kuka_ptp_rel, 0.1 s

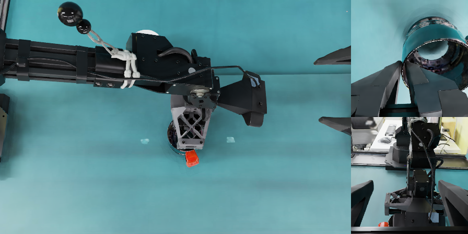R joints -3 -54 68 -3 -14 0, 0 -176 308, 1 100 1, 100 -1 5, 68. L joints 4 31 -11 0 71 3, 32 -6 64, -1 5 -100, -100 0 1, 3. Camera -136 6 679, 26 1 -96, 0 -100 -1

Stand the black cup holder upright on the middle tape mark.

L: PTP_REL {A1 0.03, A2 -0.03, A3 0.42, A4 -0.02, A5 -0.61, A6 0.07}
L: GRIP(0.0)
